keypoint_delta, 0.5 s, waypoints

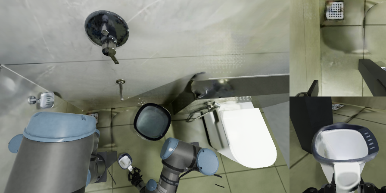R -58 1354 -246, -55 53 65, 77 1 64, 33. L -470 858 -7, 0 100 0, 99 0 10, 87. Camera 1457, 6 94 35, 100 -6 0

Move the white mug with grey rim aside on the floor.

R501503501525501522475500480 L501500499502501503493499501
